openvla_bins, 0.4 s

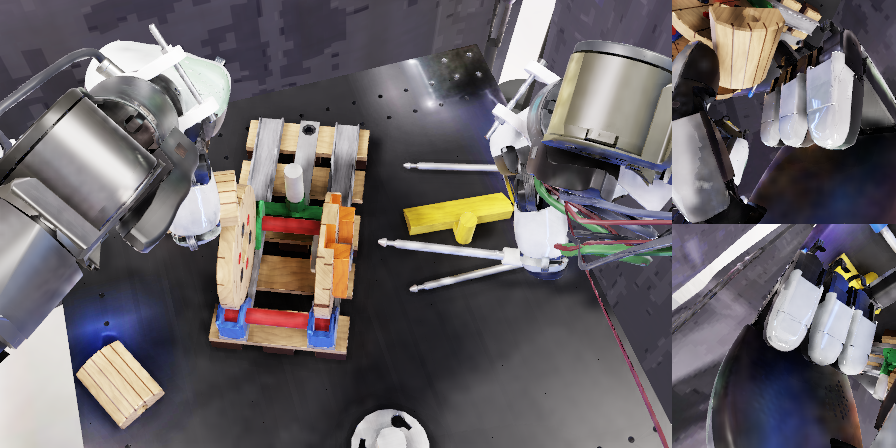R 169 29 659, -24 80 56, -11 55 -83, 11, tips 33 87 68, 33 51 74, 25 75 6, 39 75 -6, 52 74 -22. L -112 -22 621, 25 55 80, -15 -79 59, 46, tips 22 -103 71, 21 -32 74, 23 -72 9, 39 -70 -3, 56 -67 -12. Camera 698, 0 -49 -87

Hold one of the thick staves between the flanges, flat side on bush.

128 128 128 128 128 128 0 128 128 128 128 128 128 128 128 128 128 128 128 128 128 128 157 124 132 119 142 149 0 128 128 128 128 128 128 128 128 128 128 128 128 128 128 128
